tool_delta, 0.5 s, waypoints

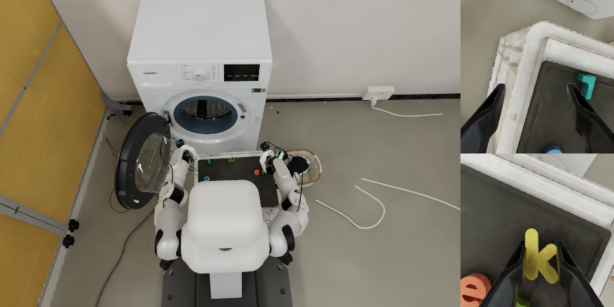R 166 1114 545, -29 81 51, 87 1 50, 19. L -169 1086 537, 13 89 45, 89 -30 34, 40. Camera 1608, 1 89 46, 100 -1 0

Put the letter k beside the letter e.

R506489489500500500493 L500500500500500500500
